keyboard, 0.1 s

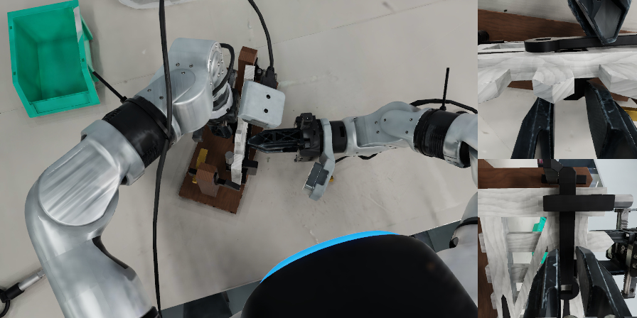R 24 575 193, -100 2 -7, -2 -100 -1, 12. L -20 571 218, 15 99 -3, -18 0 -98, 20. Camera 675, 0 96 28, 100 0 0

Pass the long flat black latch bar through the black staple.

R> s3 x12 L> x20
